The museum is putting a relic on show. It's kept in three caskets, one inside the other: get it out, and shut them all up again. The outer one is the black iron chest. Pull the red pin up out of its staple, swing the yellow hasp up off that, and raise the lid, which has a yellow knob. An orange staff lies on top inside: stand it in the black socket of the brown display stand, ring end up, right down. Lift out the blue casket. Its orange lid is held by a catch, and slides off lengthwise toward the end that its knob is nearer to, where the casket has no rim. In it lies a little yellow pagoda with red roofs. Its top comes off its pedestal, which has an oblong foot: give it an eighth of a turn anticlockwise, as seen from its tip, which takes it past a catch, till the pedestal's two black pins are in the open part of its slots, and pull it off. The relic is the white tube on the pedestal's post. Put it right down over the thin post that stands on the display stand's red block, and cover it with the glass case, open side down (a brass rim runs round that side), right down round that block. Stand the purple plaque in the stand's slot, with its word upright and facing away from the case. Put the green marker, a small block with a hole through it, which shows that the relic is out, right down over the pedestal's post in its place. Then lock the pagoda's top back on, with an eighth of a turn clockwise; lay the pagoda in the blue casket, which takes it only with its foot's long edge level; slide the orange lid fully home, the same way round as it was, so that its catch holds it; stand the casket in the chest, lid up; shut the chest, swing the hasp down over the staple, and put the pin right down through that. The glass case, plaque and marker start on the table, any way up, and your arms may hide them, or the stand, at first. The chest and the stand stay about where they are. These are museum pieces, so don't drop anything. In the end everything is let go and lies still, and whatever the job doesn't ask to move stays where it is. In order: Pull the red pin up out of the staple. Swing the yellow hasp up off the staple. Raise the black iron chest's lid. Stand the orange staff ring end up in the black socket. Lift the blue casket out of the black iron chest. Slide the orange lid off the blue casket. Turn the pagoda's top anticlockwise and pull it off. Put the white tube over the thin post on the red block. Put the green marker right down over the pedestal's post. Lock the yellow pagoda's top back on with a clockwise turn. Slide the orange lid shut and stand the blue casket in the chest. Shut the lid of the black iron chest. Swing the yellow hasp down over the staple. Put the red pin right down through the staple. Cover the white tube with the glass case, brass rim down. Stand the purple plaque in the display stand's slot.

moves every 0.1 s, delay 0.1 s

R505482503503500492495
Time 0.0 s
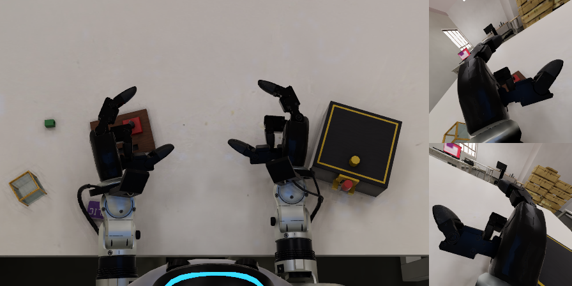C570 R511693334412492547545459579094e530702257 L471693331581501559551549429094e459704250

R511464505505500485495
R515458506506500479493
R517463506506501478494
R520472505505504477491
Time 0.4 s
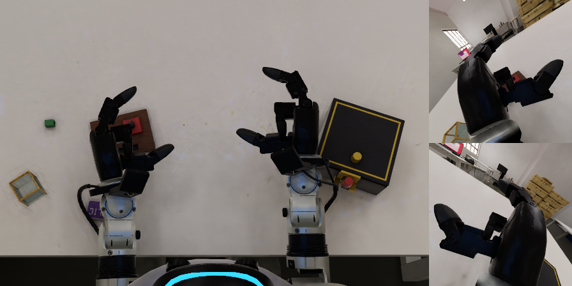C570 R514683335411505545536447577090e535702259 L471693331581501559551549429094e459704250

R521479504503505478494
R523485503502506478492
R525488502502507479494
R527492500502508479492
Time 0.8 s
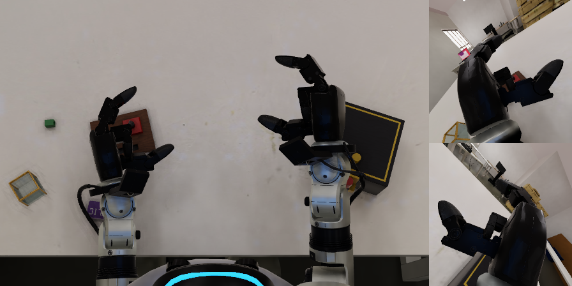C570 R521677336417527549523436574082e543699262 L471693331581501559551549429094e459704250

R528493499502509478494
R529496498501509478492
R531498497501510478494
R532501495500510479493
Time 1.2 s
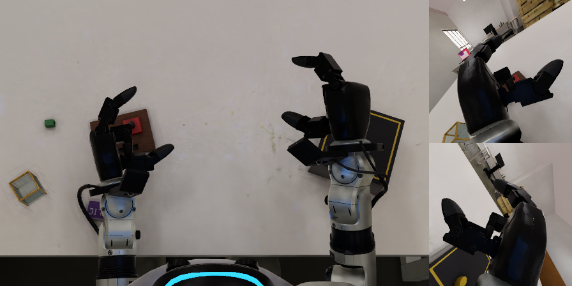C570 R529675336430546555510431571074e550696262 L471693331581501559551549429094e459704250

R532501494501510479495
R532502493501510478493
R532502492501510478495
R532502491501509477493
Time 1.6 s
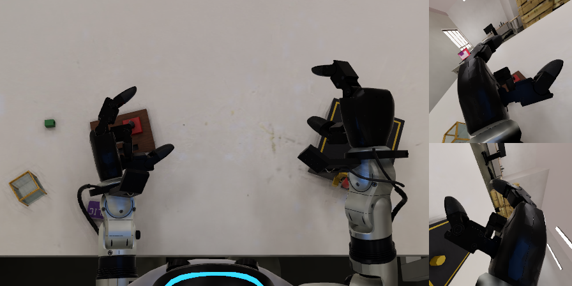C570 R538678333449562560499430572067e556693258 L471693331581501559551549429094e459704250

R532502490502509477495
R532501489502508477493
R531500488503508477495
R530500487503507477494
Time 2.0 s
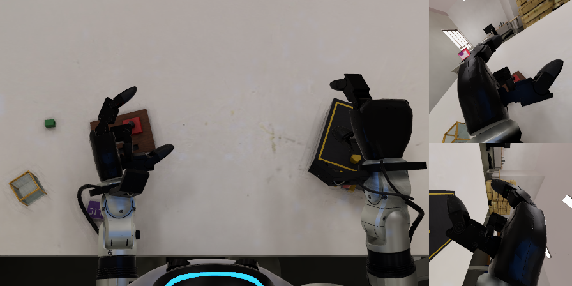C570 R547681329472573562485433573061e561690252 L471693331581501559551549429094e459704250

R529500486503507476495
R527499486503506476494
R526498486503505476495
R524498485503503476494
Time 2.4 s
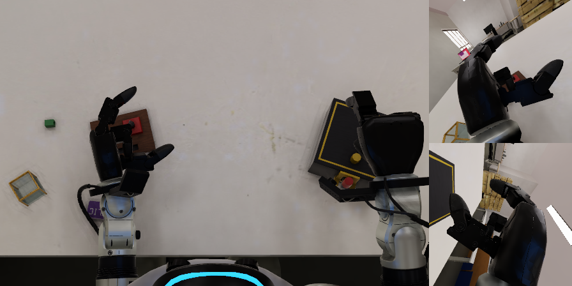C570 R554684324495578563471438573055e564686245 L471693331581501559551549429094e459704250

R522498485503502475495
R519498485504500475494
R517497485504499475500
R514498484503497475494
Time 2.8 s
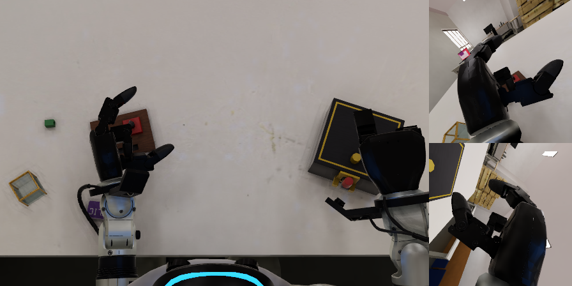C570 R559686318514576564454448572049e565683238 L471693331581501559551549429094e459704250

R512498484503496475500
R509499485503495476494
R507500485503494476500
R503501485502492477495
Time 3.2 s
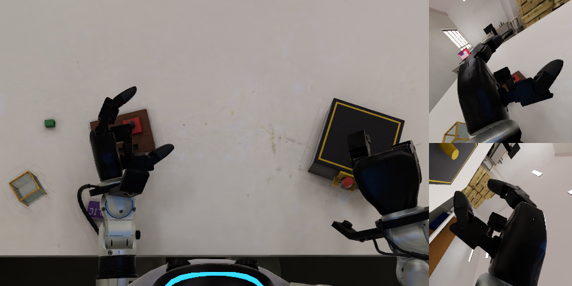C570 R560688312528569567437461567043e565679231 L471693331581501559551549429094e459704250

R501502485502490477500
R497504484502489479495
R494506484502487480500
R492509484501487482500
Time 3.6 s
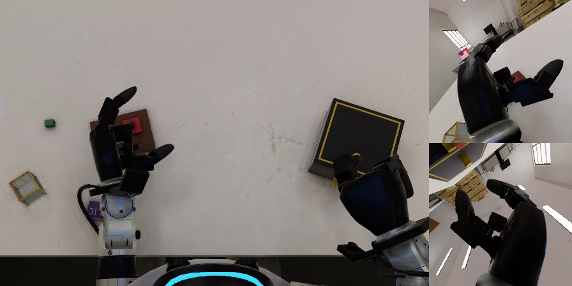C570 R558691306534561572420477556038e564676226 L471693331581501559551549429094e459704250

R493510485500488484500
R495509488500490488500
R496508490500492490500
R497507492500494493500
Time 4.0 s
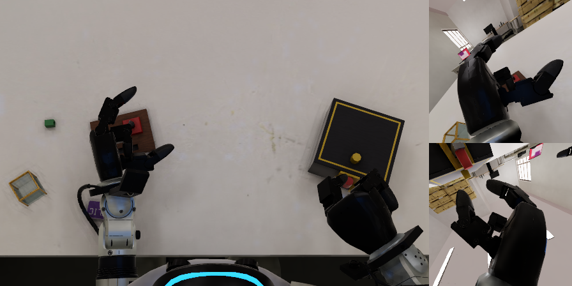C570 R554695301531555577410491543037e563674223 L471693331581501559551549429094e459704250

R498506493500496494500
R500505494500497495500
R501504494500497495500
R501504495500497495500
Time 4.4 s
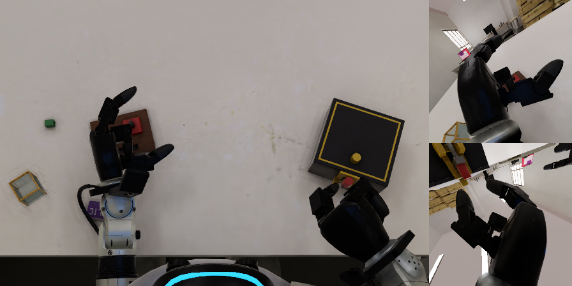C570 R551698299528554579407496536037e562674222 L471693331581501559551549429094e459704250

R501503495500497496500e503490498
R501503495500498496500e504489498
R503501497500499497500
R505499499
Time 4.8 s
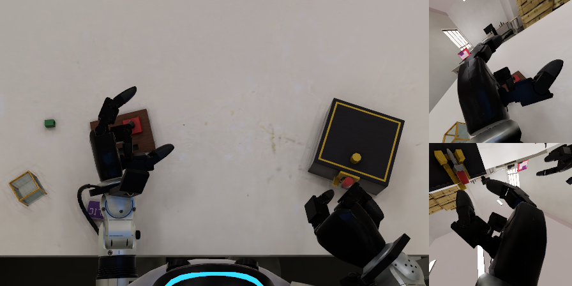C570 R550699297526554580405499532037e562672221 L471693331581501559551549429094e459704250

R505499500
R506499500
R506499500
R506499500
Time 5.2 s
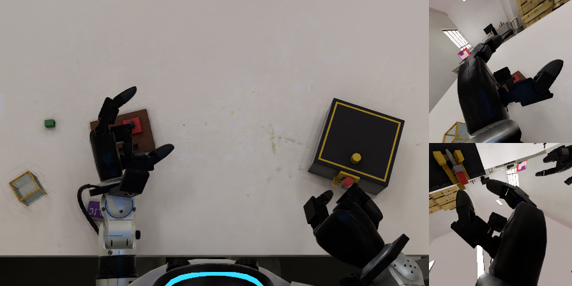C570 R549699297526553581405499531037e562672221 L471693331581501559551549429094e459704250

R506499500
R504499500
R502500500
hold
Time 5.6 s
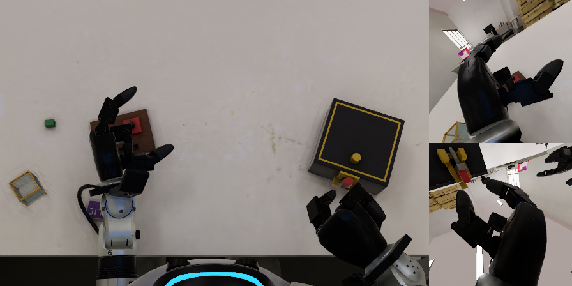C570 R551699297527553580405501532037e563671221 L471693331581501559551549429094e459704250

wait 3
R502504508500501500500
R503507514
R503508513500501500500
R502509509499502501500
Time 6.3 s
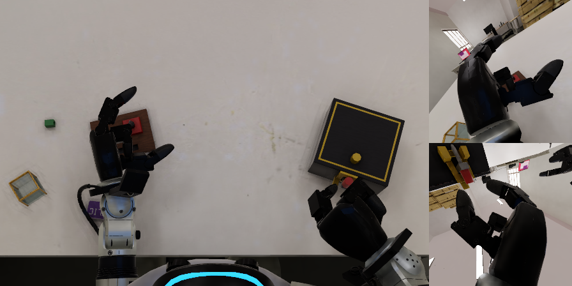C570 R552700300528552581406500533037e564673223 L471693331581501559551549429094e459704250

R502508508
R502507509e508499511
R502507508e508496510
R501504505
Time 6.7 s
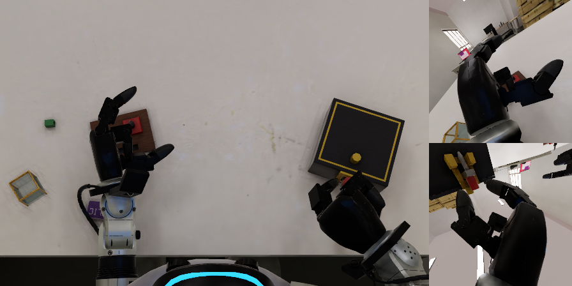C570 R553703303529553580406501534037e565675226 L471693331581501559551549429094e459704250

R501503506
R501503506
R501503508
R501503506e506495508
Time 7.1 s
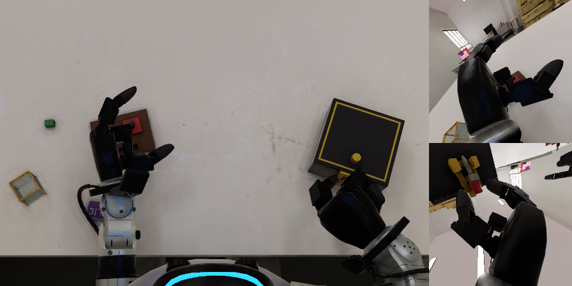C570 R553704305530553580406500534037e566674229 L471693331581501559551549429094e459704250

R500502504500500500465e506494506
R500500502500501501465
R500500501500501502478
R500499501500501501492
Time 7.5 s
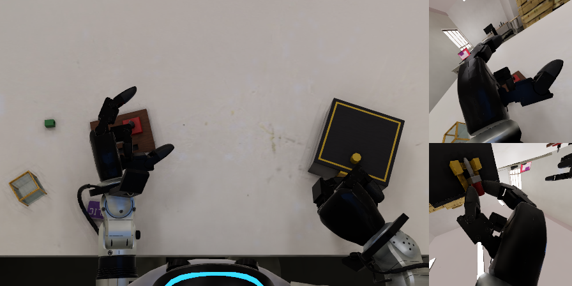C570 R553705306530553580406501534013e568673231 L471693331581501559551549429094e459704250

R499499501500500501492
R499499500501500500492
hold
hold
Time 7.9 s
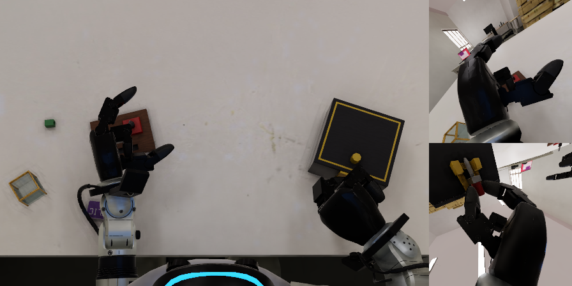C570 R554705306530553580406500535013e568673231 L471693331581501559551549429094e459704250

hold
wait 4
R500493500
R500485500
R500474500
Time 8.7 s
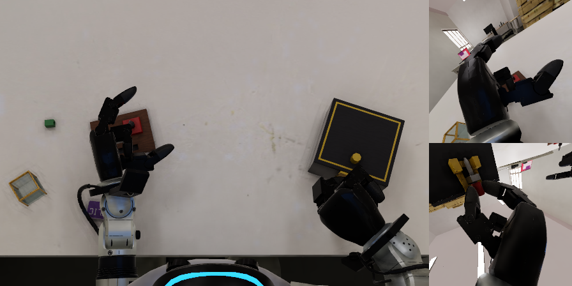C570 R553704306530552580406501535013e568672230 L471693331581501559551549429094e459704250

R499468501
R494476500494501504492
R490487499490502507492
R485498497485503510492
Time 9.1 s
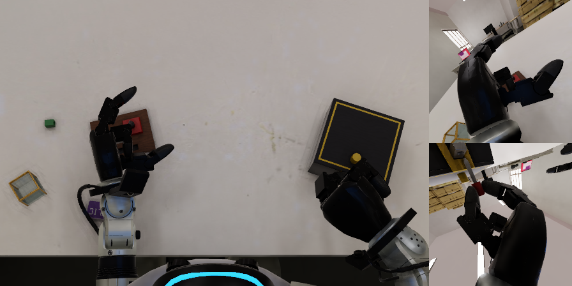C570 R552696306529556578406501535013e570666230 L471693331581501559551549429094e459704250

R483505496482504511492
R482508495480503511492
R481510494480503511492
R482511494480504512492
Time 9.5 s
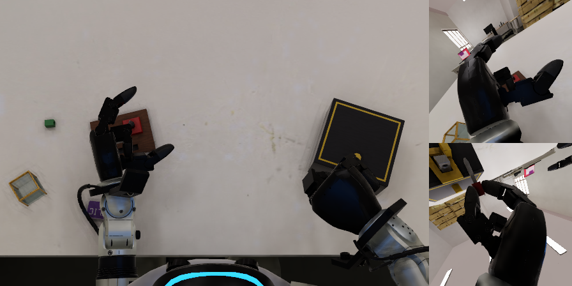C570 R546697305525573564408498538013e572663234 L471693331581501559551549429094e459704250

R481511494480504512492
R482511494479504512492
R482512493479504511492
R482512493479504511492
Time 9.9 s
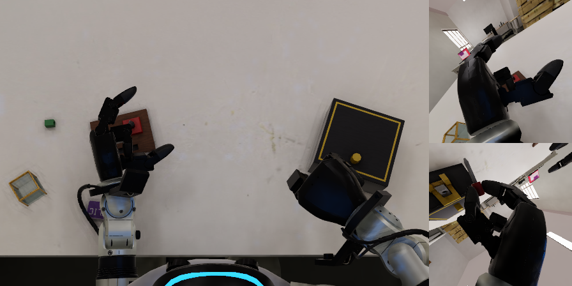C570 R540700303516588544409496542013e574662240 L471693331581501559551549429094e459704250

R483512493479505511492
R483512493478505511492
R484513493478505511492
R484513493478504511492
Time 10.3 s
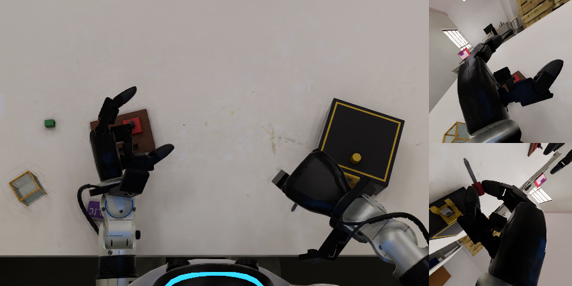C570 R533703301506597522412495547013e575664247 L471693331581501559551549429094e459704250

R484514492478504511492
R484513493479504511492
R483512493479504510492
R490508496486502506492
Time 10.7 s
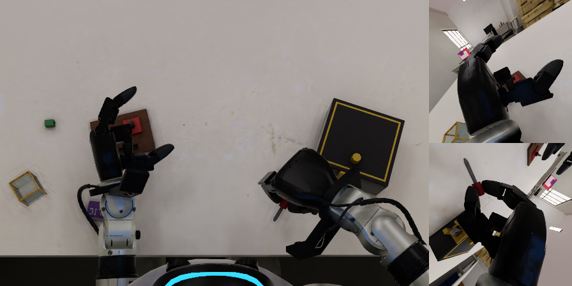C570 R526707299493600498415495552013e573670251 L471693331581501559551549429094e459704250

R491506497487502506492
R492506497488502506492
R489505499488502507492
R494503499492501503492
